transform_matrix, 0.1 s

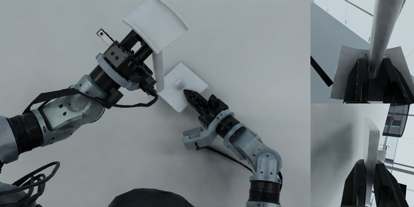R 336 -29 45, 58 74 -34, 21 27 94, 8. L 365 44 345, 77 -58 25, 63 76 -18, 11. Camera 110 12 953, 21 3 -98, 14 -99 0
right matrix: -0.787 0.205 0.582 0.336 0.617 0.269 0.739 -0.029 -0.005 0.941 -0.338 0.045; gripper: 0.008
left matrix: 0.085 0.629 0.773 0.365 -0.302 0.755 -0.582 0.044 -0.949 -0.184 0.254 0.345; gripper: 0.011

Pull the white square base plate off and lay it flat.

right matrix: -0.787 0.213 0.580 0.338 0.617 0.267 0.740 -0.025 0.002 0.940 -0.342 0.045; gripper: 0.000
left matrix: 0.040 0.628 0.777 0.363 -0.316 0.746 -0.587 0.052 -0.948 -0.222 0.228 0.333; gripper: 0.000
